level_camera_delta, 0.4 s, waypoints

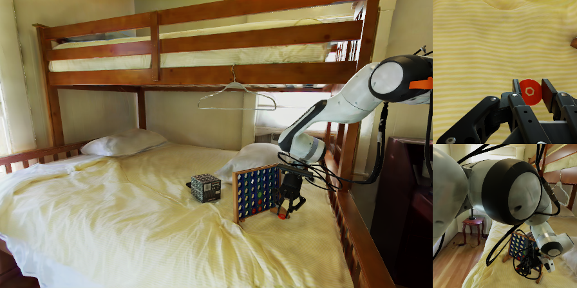R 270 439 759, -39 76 -52, -85 -8 52, 30. Camera 522, 0 21 98, 100 -2 0

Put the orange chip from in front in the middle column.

R485428516551465501470
